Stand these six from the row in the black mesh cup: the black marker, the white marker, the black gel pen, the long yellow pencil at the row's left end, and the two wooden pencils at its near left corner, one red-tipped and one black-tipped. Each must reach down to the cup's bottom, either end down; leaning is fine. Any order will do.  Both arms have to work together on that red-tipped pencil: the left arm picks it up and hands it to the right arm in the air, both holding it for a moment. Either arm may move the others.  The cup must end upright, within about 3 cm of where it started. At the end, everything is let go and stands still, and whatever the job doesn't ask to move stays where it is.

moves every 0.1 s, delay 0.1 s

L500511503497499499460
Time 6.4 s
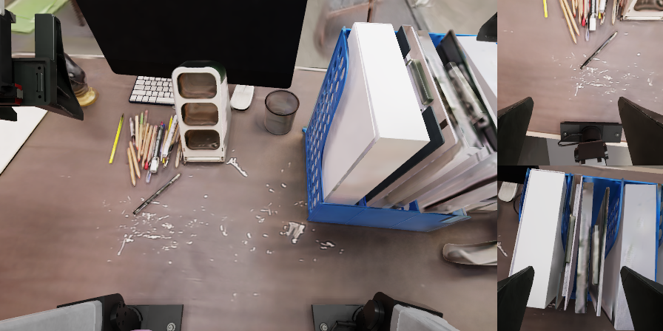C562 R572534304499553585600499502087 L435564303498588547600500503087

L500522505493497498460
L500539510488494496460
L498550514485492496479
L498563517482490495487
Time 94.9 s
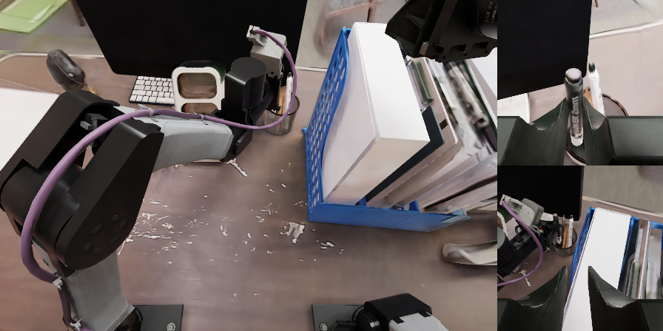C562 R547540315484534593598499517020 L522604362542514589591495458013

L497529497495500504490
L497520497496500503490
L498509499
L499502500
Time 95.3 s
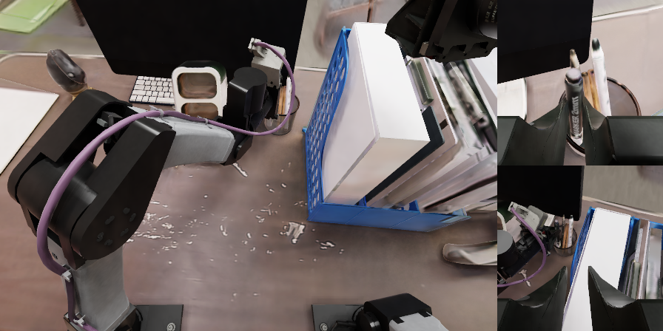C562 R547540315484534593598499517020 L522612362542520589591495458013

hold
hold
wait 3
L500500500500500500514
L500500500500500500513
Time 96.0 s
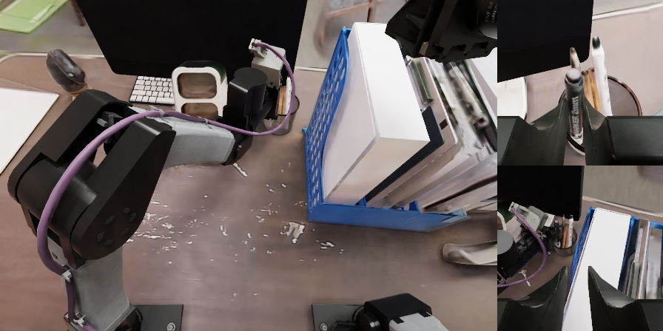C562 R547540315484534593598499517020 L522612361542520589591496458014

L500496500500500500511
L500492501
L499484500
L499477499
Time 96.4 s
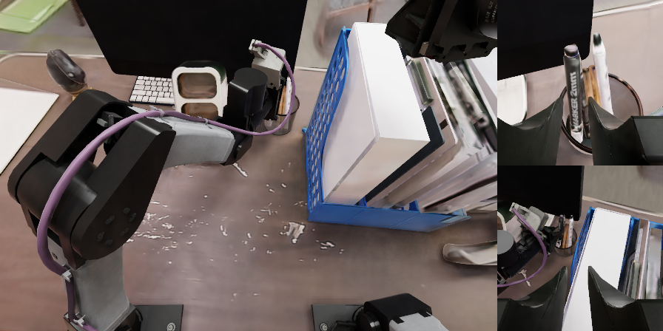C562 R547540315484534593598499517020 L522613361542522588591496458025

L497471494
L495465491503500497500
L491461485503500497500
L488458480501499497500
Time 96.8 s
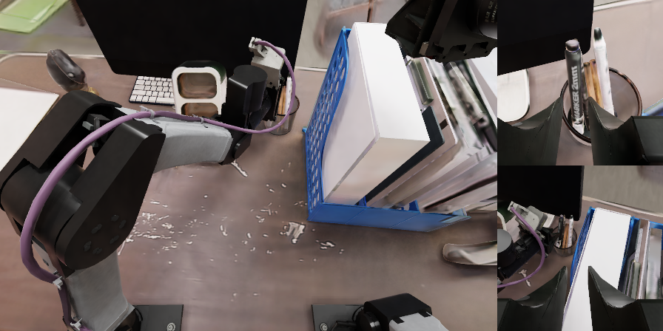C562 R547540315484534593598499517020 L520611359541525588591497458025

L482458478498498497500
L478459478497497497500
L469461470491495498500
L459463463486493499500
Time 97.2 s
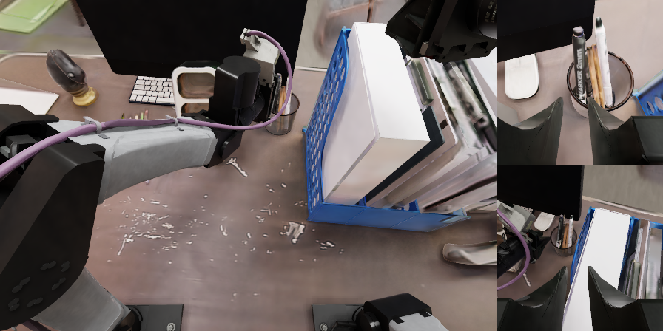C562 R547540315484534593598499517020 L514606350539535585591497459025

L444464460482490501500
L435466460481489502500
L426473474480489503500
L425473489481489503500
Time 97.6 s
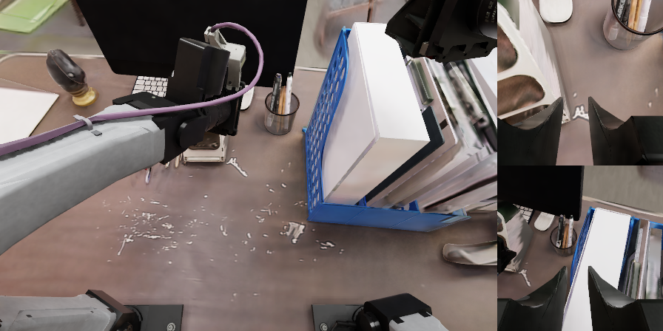C562 R547540315484534593598499517020 L488605331521569569596498473025

L425477505482490502500
L426484513483493502500
L427499523483493503500
L427512526483493504500
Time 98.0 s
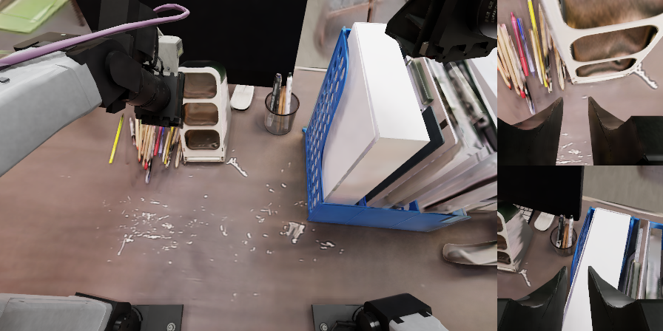C562 R547540315484534593598499517020 L462604330507586551599498489025

L429518534487493505500
L430520539490493506500
L430521543494494508500
L428523544496494510500
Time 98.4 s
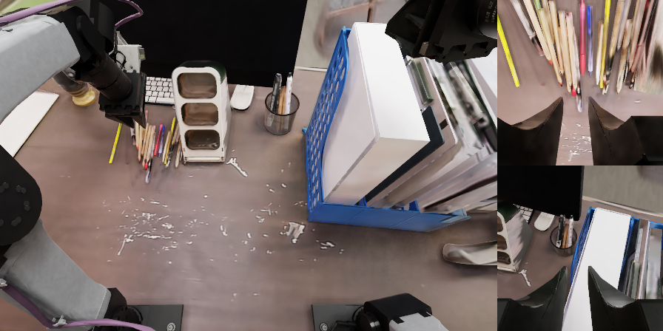C562 R547540315484534593598499517020 L437615339498595530600502500025

L434524539498496510500
L440524534499496510500
L457520524501498508500
L471515517502499506500
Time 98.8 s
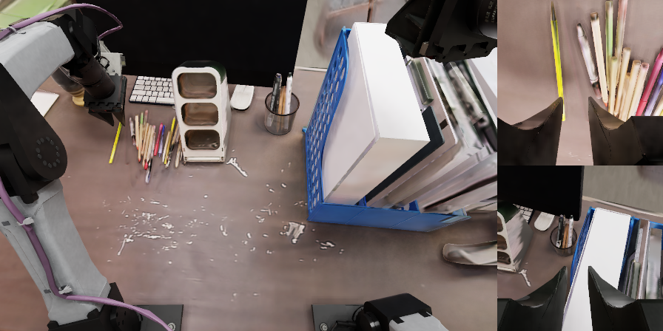C562 R547540315484534593598499517020 L417627349490597523599509506025

L484503513504500504500
L490495512504500503500
L493491511504500503500
L493491511504499503500
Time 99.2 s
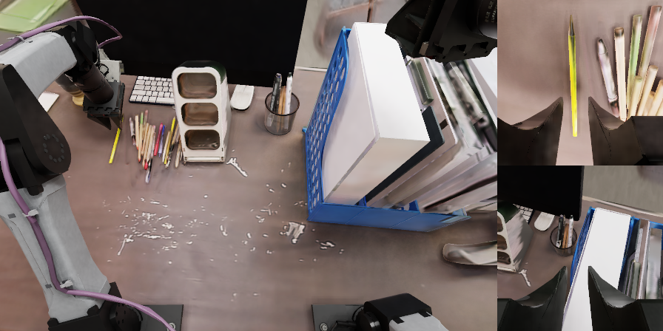C562 R547540315484534593598499517020 L413632350488597522599512505025

L493491510504499503500
L494492509504499502500
L495493507503499502500
L496495505
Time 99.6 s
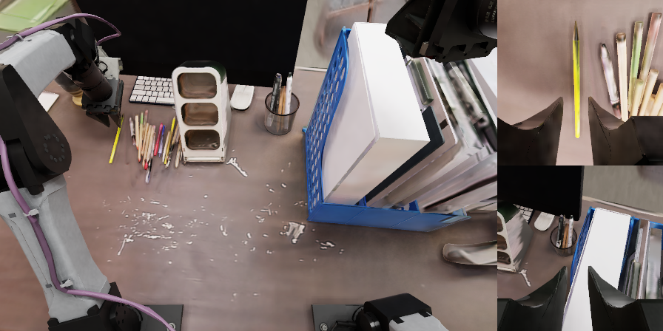C562 R547540315484534593598499517020 L412631351486596524599513505025

L497497503
hold
hold
hold
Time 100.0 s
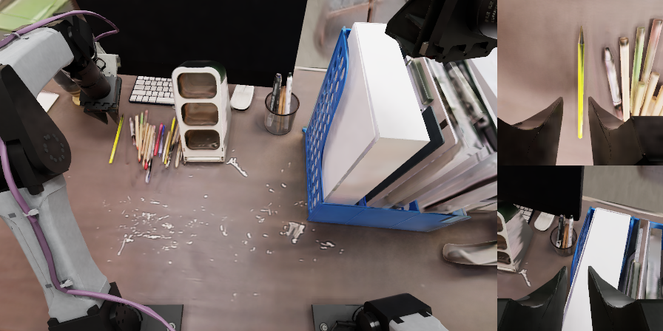C562 R547540315484534593598499517020 L412630353485596525599514506025

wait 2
L505504498500501499500
L509507497
L507513493
L504517489497500499500
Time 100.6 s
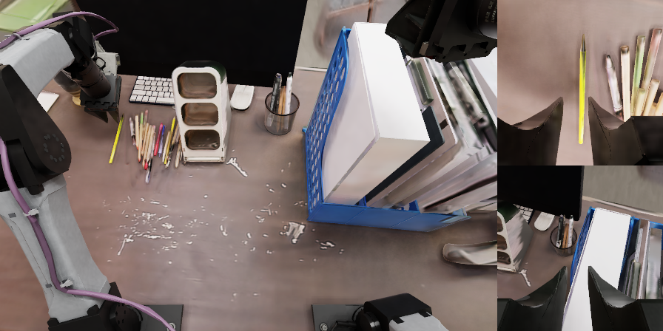C562 R547540315484534593598499517020 L411631354484595527599515506025

L503516490
L503515491
L504516490497501499500
L503517490497501499500
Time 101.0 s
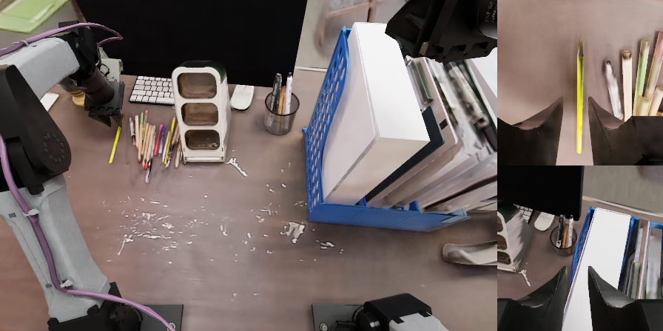C562 R547540315484534593598499517020 L411635354484595528599515506025

L503516490497501499500
L502516489496501498500
L503514489496501498500
L503513489496501498500
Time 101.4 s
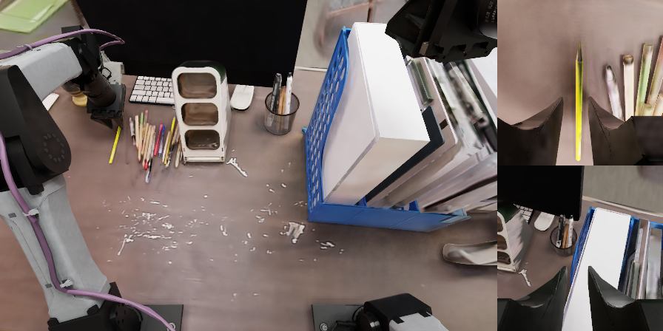C562 R547540315484534593598499517020 L411637354484594529599515507025

L504512489496501498500
L505511489496501498500
L505511490496501498500
L505511490496501498500
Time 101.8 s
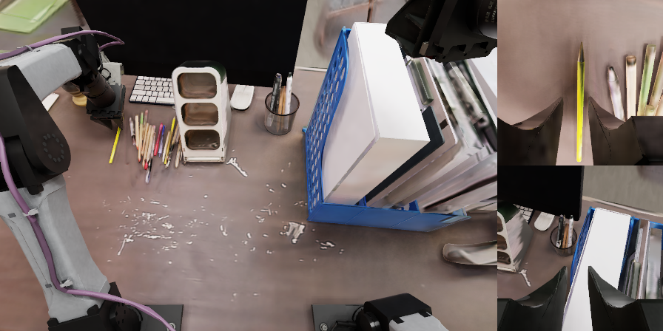C562 R547540315484534593598499517020 L411638353484595528599515507025

L504508492497501499500
L503507492497501499500
L503507492497501499500
L503507492497501499500
L503507492497501499500
L503507492497501499500
L503507492497501499500
L503507492497501499500
L503507492497501499500
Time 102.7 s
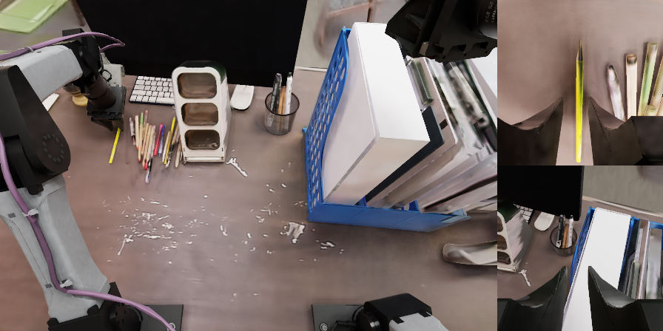C562 R547540315484534593598499517020 L411638353484595528599515507025

L503507492497501499500
L503507492497501499474
L503507492497501499474
L502506493497500500490
L501506493497500500495
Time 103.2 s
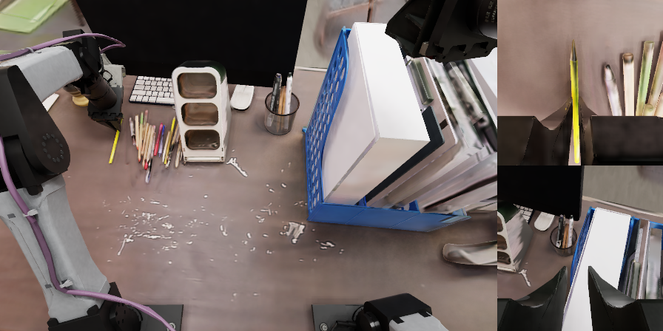C562 R547540315484534593598499517020 L411638353485595528599514506005

L501506493497500500495
L501506493497500500495
L504502494497500500495
L506498494497501500495
L507488495497501500495
L506479495
L506470499
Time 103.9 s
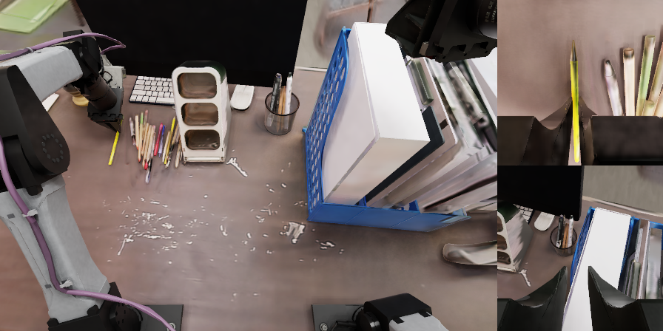C562 R547540315484534593598499517020 L412638350486596523599513505006

L506460508504500501495
L504457516507500502495
L504456520510500503495
L503462520510500503495
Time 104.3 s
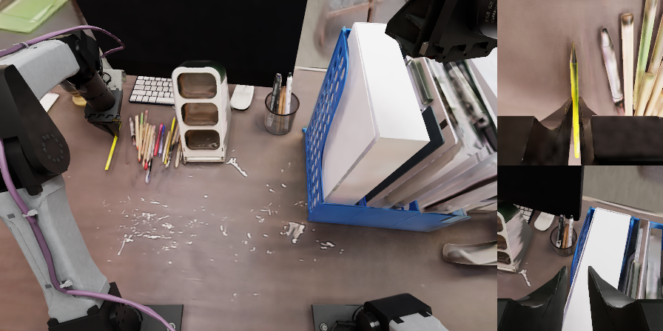C562 R547540315484534593598499517020 L413635347488598518599512504005

L503467517509500502495
L502467518509500502495
L502467518509500502495
L502469518509500502495
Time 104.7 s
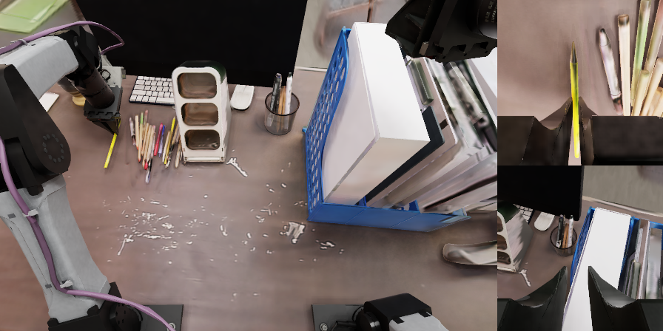C562 R547540315484534593598499517020 L413634347488598518599512504005

L503471517509500502495
L503476513508500502495
L502481508506499501495
L500484506505499501495
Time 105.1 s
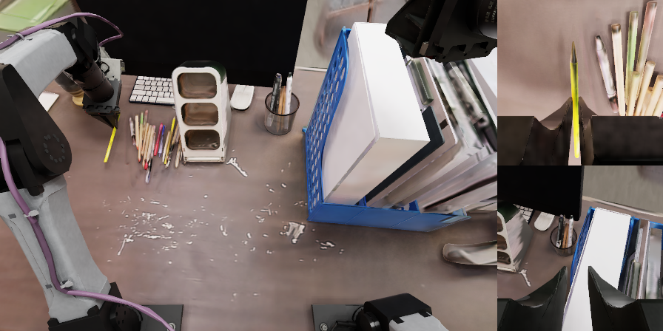C562 R547540315484534593598499517020 L414629350487597522599513504005

L498489505503499501495
L499495502
hold
L500502498
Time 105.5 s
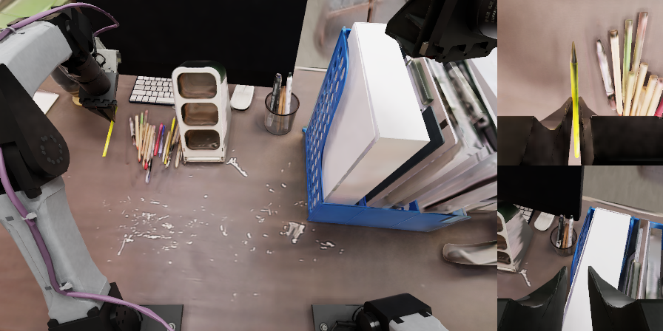C562 R547540315484534593598499517020 L414626352486596526599514505005

L500502498
L500502498
L500502499
L500502499
L500502499
L500502499
L500502499
L500502499
L505498496501501499495
L510493493502502499495
L521483487505504497495
L531474483508506496495
L543463478512509494495
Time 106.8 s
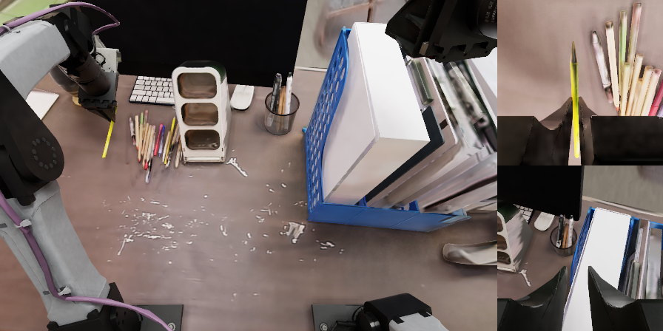C562 R547540315484534593598499517020 L417621349486594530599514504005

L552457475516512492495
L559455473519514491495
L563455472521516490495
L567459473522518489495
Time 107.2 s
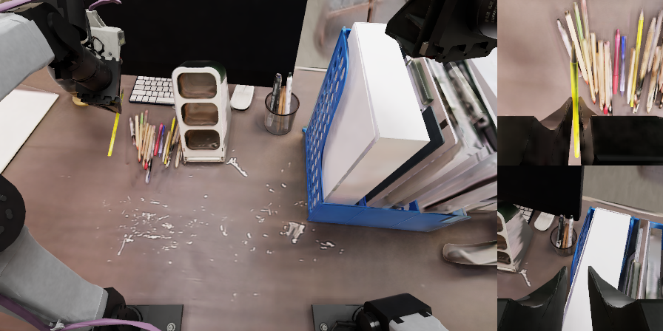C562 R547540315484534593598499517020 L431605343493586550599511495005

L570461473523519488495
L575468478523519487495
L579473483523519486495
L582483493520518485495
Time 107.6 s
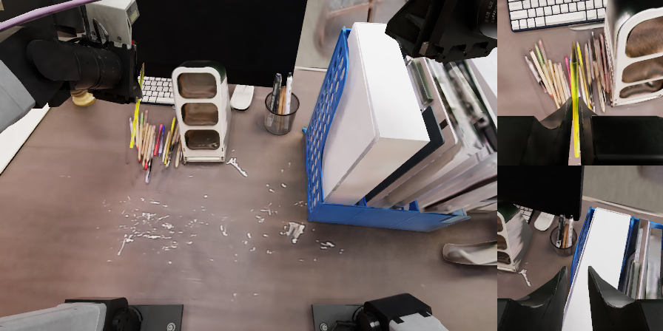C562 R547540315484534593598499517020 L457583337515559579597508477005

L583492500517516485495
L581500508514512485495
L579505513512509485495
L574509520512505486495
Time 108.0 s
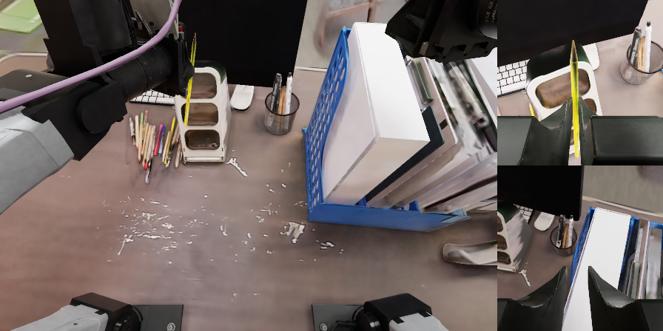C562 R547540315484534593598499517020 L482572340536532588592502461005

L571519526511502487495
L567530529509499489495
L563535531509497490495
L548543532505496494495
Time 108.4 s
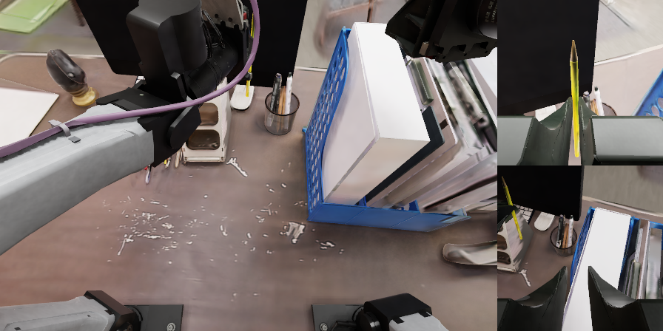C562 R547540315484534593598499517020 L509567348545501589589496455005

L536542534502496496495
L522531530500496498495
L515520524501497498495
L509512515
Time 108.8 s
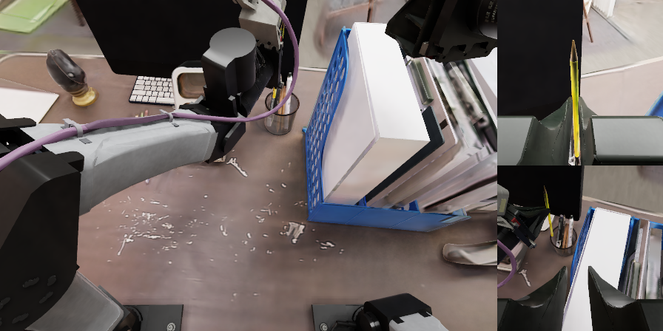C562 R547540315484534593598499517020 L521578357543495590590493457005

L506510509
L505511505
L505510504
L505511504
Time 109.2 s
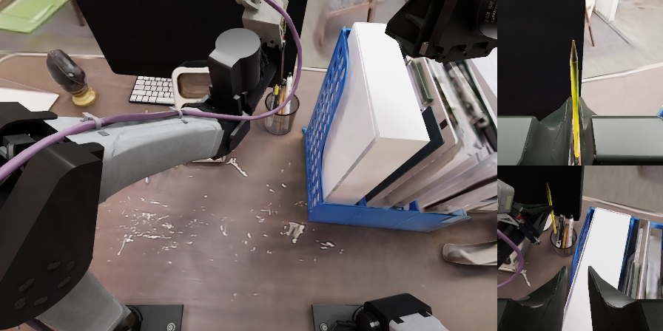C562 R547540315484534593598499517020 L522578359541494591591493458005

L504511503
L502507502
L501501501
hold
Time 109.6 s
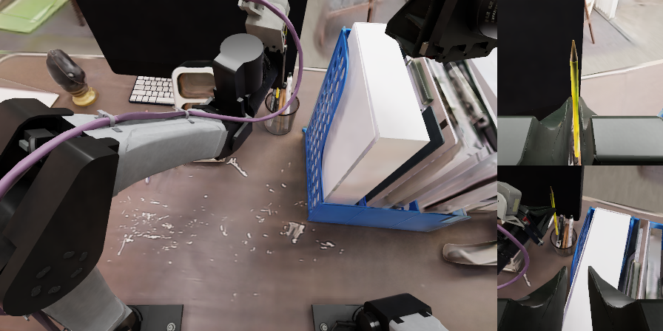C562 R547540315484534593598499517020 L523581360542495591591493458005

hold
hold
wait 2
L498513495498500501495
L495525490496500502495
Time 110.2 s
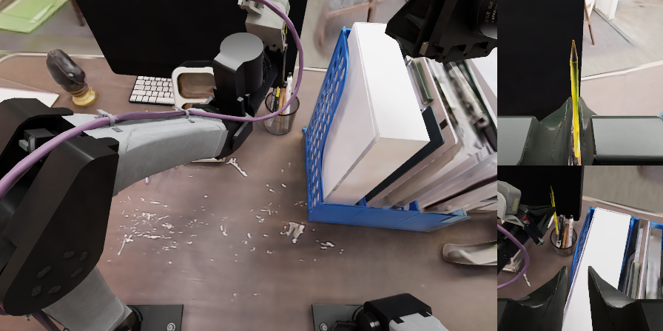C562 R547540315484534593598499517020 L523580360542494591591493458005

L495537489495500503495
L494548490495500504495
L495551492496500503495
L495558493495500503495
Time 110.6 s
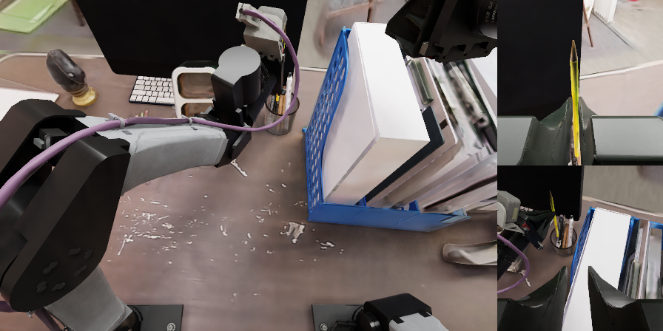C562 R547540315484534593598499517020 L523586359542492590590492458005

L495561493494500504495
L495560492494500504495
L495554492495500503495
L496551492495500503495
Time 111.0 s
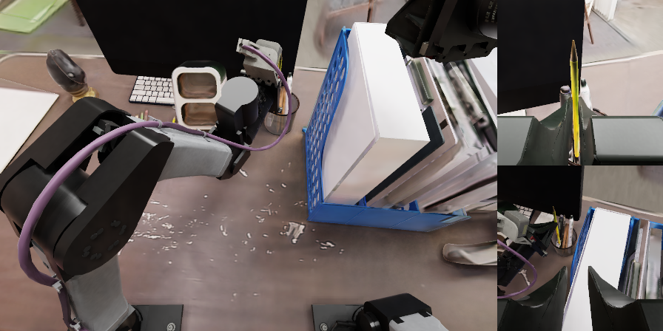C562 R547540315484534593598499517020 L522598358542492591590492458005

L496546492495500503495
L496542492496500503495
L496529494496500503495
L497520495496500503495
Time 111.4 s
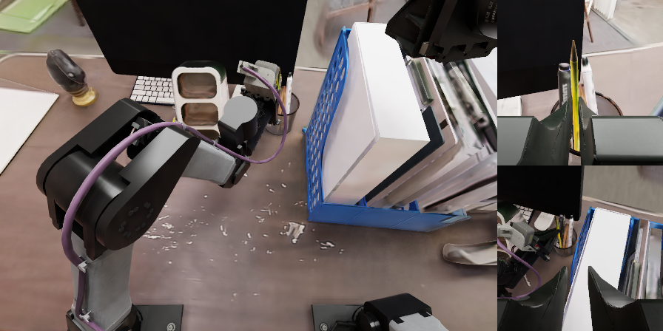C562 R547540315484534593598499517020 L523606358542492590590492457005

L496514495497500503495
L496514495497500503495
L496514494497500503495
L496514495497500503495
L496514495497500503495
L496513495497500502495
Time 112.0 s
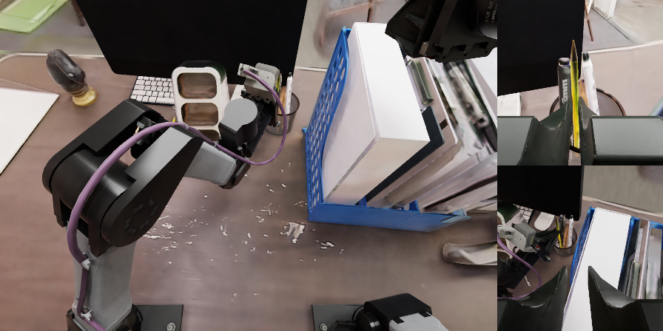C562 R547540315484534593598499517020 L522608358542493590590492457005

L497510496498500502495
L498506498
L499504499
L499504499
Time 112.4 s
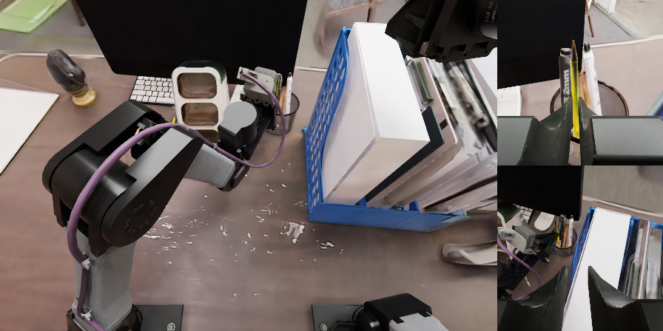C562 R547540315484534593598499517020 L522610357542494591590492458005

L499504499
L499504499
L499504499
L499504499
L499504499
L499503499
L499503500
L499503500
L499503500
L499503500
L500503500
L500503500
L500503500
L500502500
L500502500
L500502500
L500502500499500500514
L500502500500500500513
L500496500500500500510
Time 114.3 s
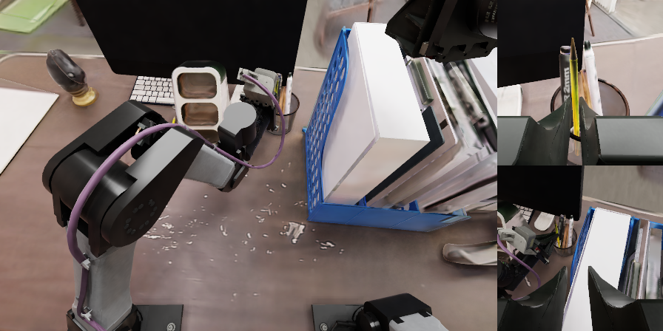C562 R547540315484534593598499517020 L522612356542497591590493458017

L501485502
L498481502502499498500
L496476503502499497500
L495471500502499497500
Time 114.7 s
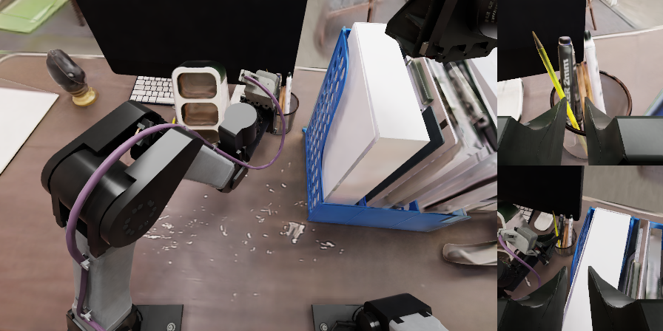C562 R547540315484534593598499517020 L521612356542499591590495458017

L493466497503499496500
L494461491503500495500
L496456488504500495500
L498452488503500495500
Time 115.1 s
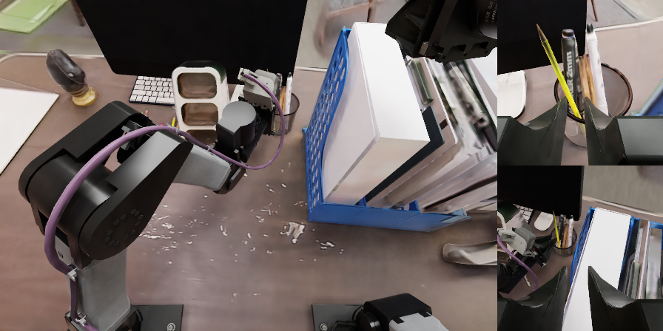C562 R547540315484534593598499517020 L519612353542504591591495458017

L501447488503500495500
L504441487501500496500
L504438486500500497500
L502433479497499499500
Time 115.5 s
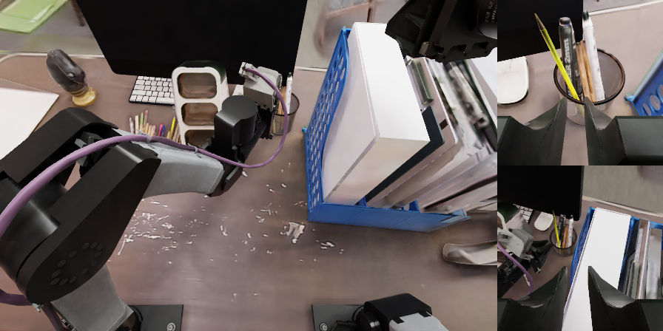C562 R547540315484534593598499517020 L518611348542516589590498457017

L500427474495499500500
L498418471496499498500
L497409474499498496500
L498415483504497493500
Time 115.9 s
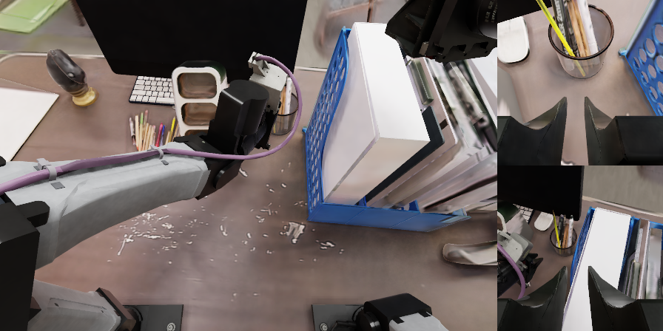C562 R547540315484534593598499517020 L514605332538545581590504456017

L501425491507497491500
L503441499508497490500
L505449504508497490500
L507450507509498489500
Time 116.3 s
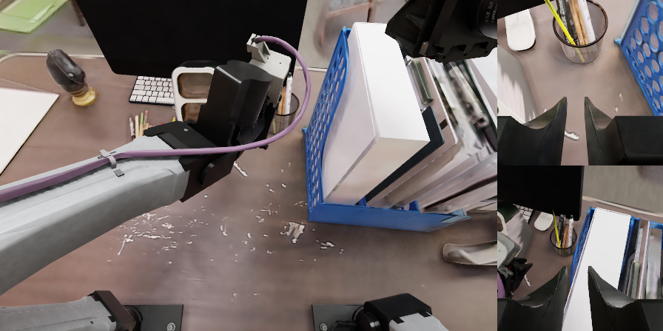C562 R547540315484534593598499517020 L512599328536548580590504456017

L507449508510498489500
L508449508510498489500
L508449508510498489500
L506455507509498490500
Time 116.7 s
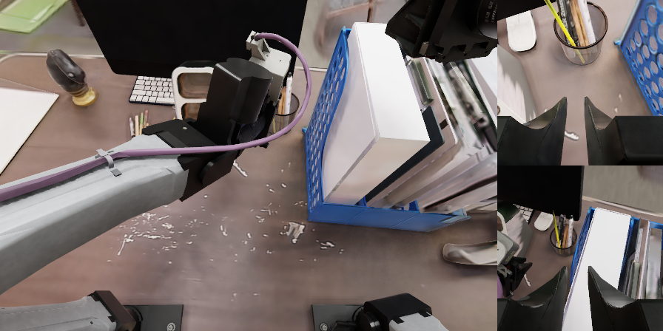C562 R547540315484534593598499517020 L513596328537546581590503457017

L504471504506499493500
L502490502502499497500
hold
L501503501
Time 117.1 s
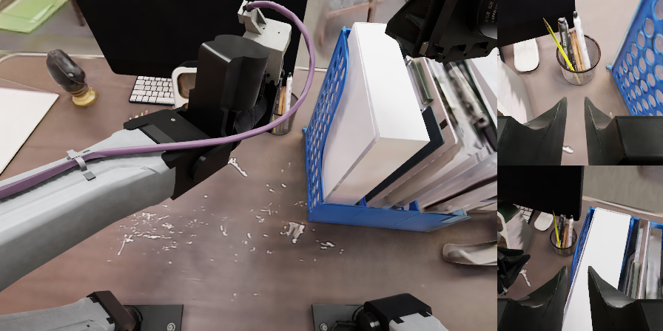C562 R547540315484534593598499517020 L514586330539537584591499458017

L501503501
L501503501
L501502501
L501503501
L500502501
L500503500
L501503500
L500503500
L500502500
hold
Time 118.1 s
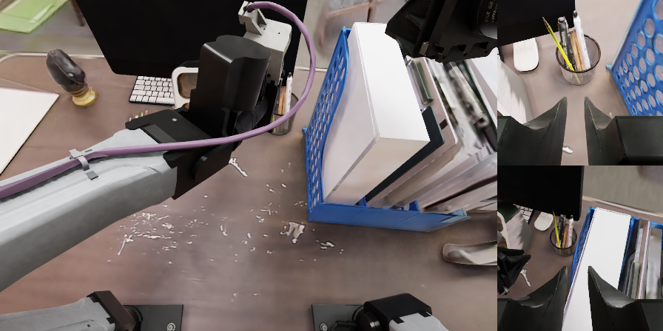C562 R547540315484534593598499517020 L514586330539537584591499458017

hold
hold
hold
hold
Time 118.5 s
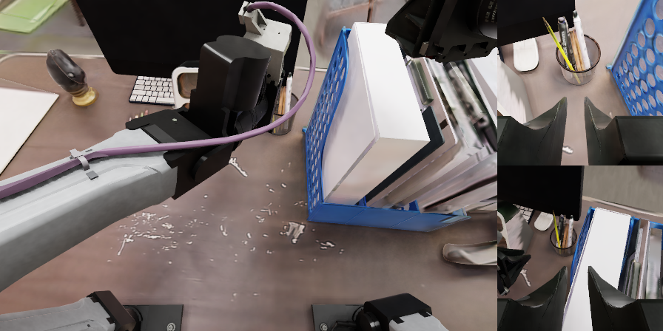C562 R547540315484534593598499517020 L514586330539537584591499458017

hold
hold
hold
hold
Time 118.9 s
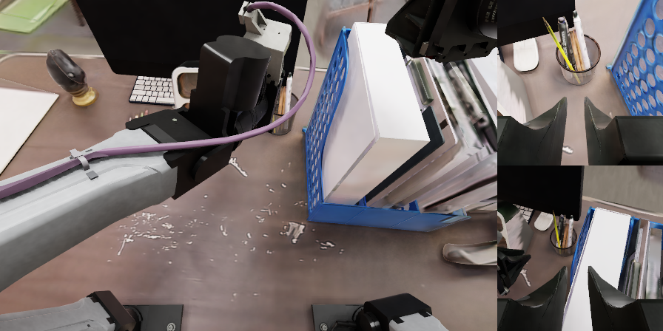C562 R547540315484534593598499517020 L514586330539537584591499458017

hold
hold
hold
hold
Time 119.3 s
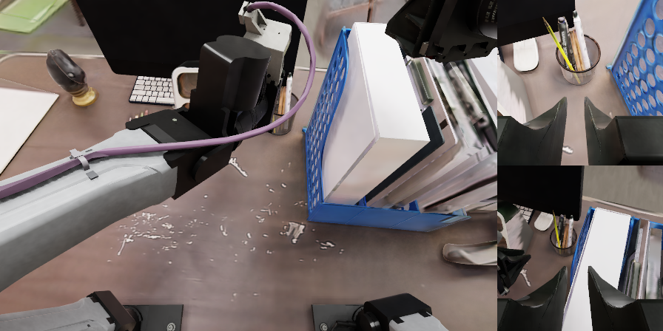C562 R547540315484534593598499517020 L514586330539537584591499458017

done
